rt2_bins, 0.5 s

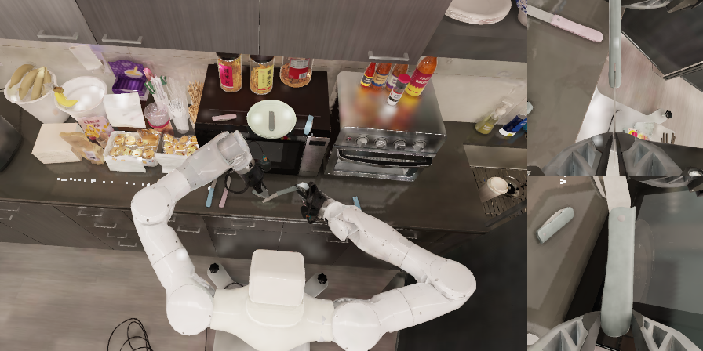R 471 -67 175, 66 61 -44, 35 27 90, 18. L 428 43 170, -21 -52 -83, -85 -32 42, 1. Camera -84 34 1216, 50 3 -87, 10 -100 2

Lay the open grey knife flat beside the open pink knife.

0 130 131 136 102 119 142 255 129 128 131 139 133 122 255
